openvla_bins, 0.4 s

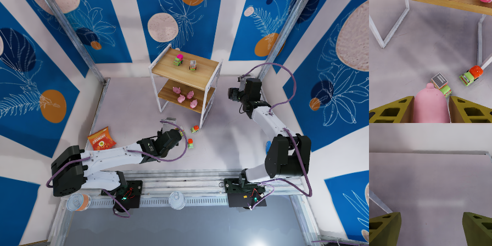R 290 -177 836, -2 -49 87, 100 -3 1, 57. L -60 34 783, 19 -45 87, 98 13 -15, 30. Camera 850, -1 -50 -87

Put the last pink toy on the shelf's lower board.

128 128 128 128 128 128 157 97 37 125 149 136 130 20
